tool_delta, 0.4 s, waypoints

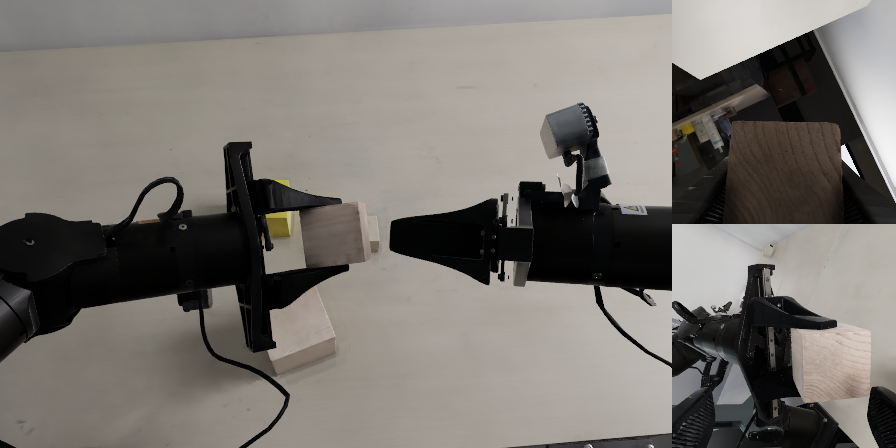R 63 373 183, -95 24 18, 30 85 43, 85. L -9 418 202, 90 33 29, -12 -44 89, 49. Camera 705, 0 89 45, 100 0 0

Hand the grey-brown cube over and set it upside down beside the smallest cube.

R498501503502499502501 L480503482493489489457
